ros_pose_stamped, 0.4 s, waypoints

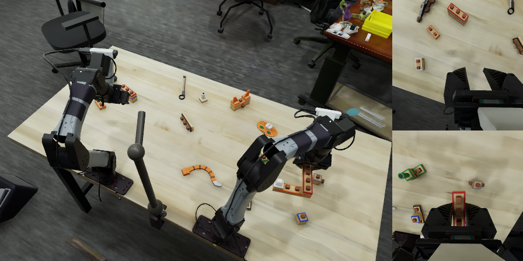R 331 -426 136, 22 4 -97, 24 -97 1, 31. L 218 325 214, 47 17 -87, 33 -94 -1, 51. Camera -382 -345 1064, 56 29 -78, 47 -88 0
right_pose: {position: {x: 0.3309, y: -0.4261, z: 0.1362}, orientation: {x: -0.986, y: -0.120, z: -0.114, w: 0.008}}
right_gripper: {position: 0.0310}
left_pose: {position: {x: 0.2178, y: 0.3248, z: 0.2144}, orientation: {x: -0.952, y: -0.163, z: -0.254, w: 0.048}}
left_gripper: {position: 0.0509}

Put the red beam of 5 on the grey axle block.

right_pose: {position: {x: 0.3513, y: -0.4869, z: 0.0977}, orientation: {x: -0.989, y: -0.038, z: -0.145, w: 0.008}}
right_gripper: {position: 0.0000}
left_pose: {position: {x: 0.2182, y: 0.3252, z: 0.2148}, orientation: {x: -0.953, y: -0.161, z: -0.254, w: 0.047}}
left_gripper: {position: 0.0505}
